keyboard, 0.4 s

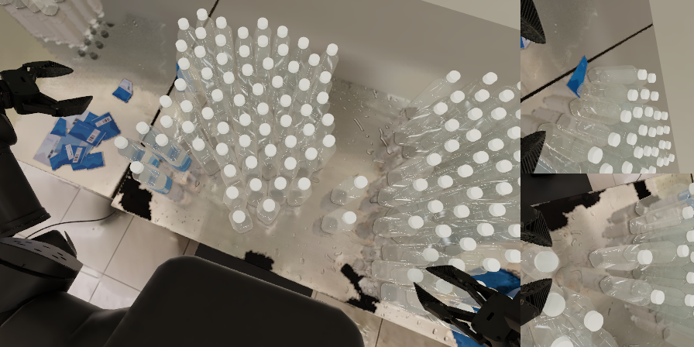R 347 648 -59, -43 78 45, 71 -1 70, 40. L -420 633 397, 64 58 50, 63 -4 -77, 95. Camera 864, 0 97 26, 100 0 0

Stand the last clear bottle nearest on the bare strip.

R> a3 f13 w2 x40
